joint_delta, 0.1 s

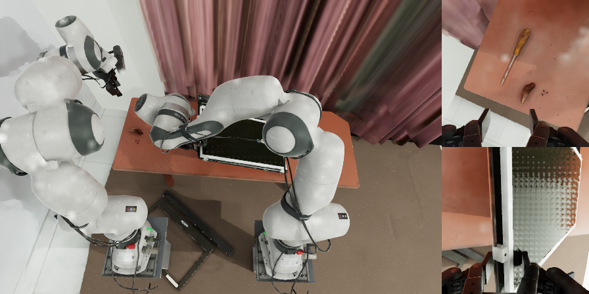R joints 4 29 57 -111 -36 93 74, 333 40 188, -1 -53 -85, 5 -85 53, 41. L joints 4 1 9 -119 -10 122 90, 553 408 286, 7 -13 -99, -95 -31 -3, 54. Camera -180 -41 1171, 47 0 -88, 3 -100 2

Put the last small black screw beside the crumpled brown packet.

R632613424621437395552462 L499507501517528476468501
